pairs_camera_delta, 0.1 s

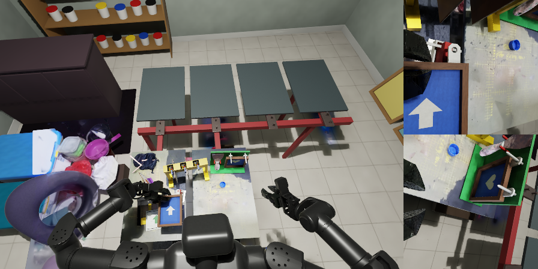R 361 304 1102, -18 -8 98, 94 -30 14, 29. L -194 369 1181, 59 39 71, 5 86 -51, 12. Camera 1351, -2 -48 -88

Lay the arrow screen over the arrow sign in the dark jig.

R: position x=+0 y=+0 z=+0 grip=+1 | L: position x=-55 y=+25 z=+12 rotation rx=-0.2 ry=-2.5 rz=-1.5 grip=-12
